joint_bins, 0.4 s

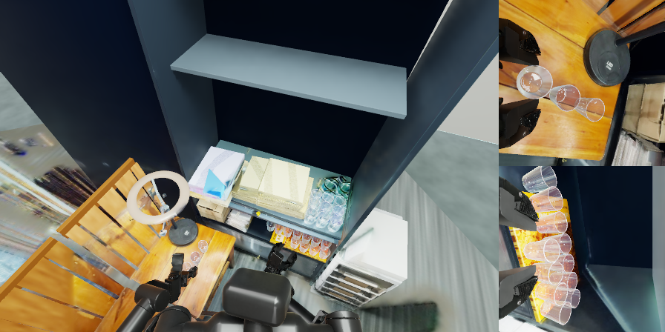R joints -9 -12 51 -76 -33 -18 -77, 454 -185 104, 75 -57 -35, -61 -80 0, 54. L joints 27 49 -3 -119 62 35 28, 347 336 81, 59 1 -81, 0 -100 -1, 50. Camera -48 33 1397, 63 0 -78, 2 -100 2

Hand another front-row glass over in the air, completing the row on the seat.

127 129 128 130 129 128 128 166 124 124 120 139 119 122 121 122
